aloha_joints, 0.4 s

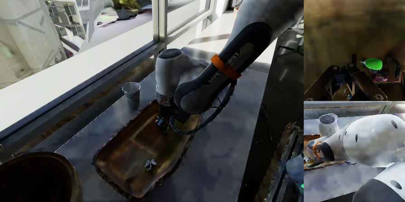R joints 25 15 -1 -132 -2 148 18, 480 213 24, 0 -1 -100, -12 99 -1, 53. Camera 203 568 574, 54 -53 -66, -72 -69 -4
[0.439, 0.269, -0.024, -2.309, -0.033, 2.586, 0.319, 0.60]

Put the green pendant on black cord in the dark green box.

[0.438, 0.271, -0.024, -2.305, -0.033, 2.585, 0.319, 0.15]
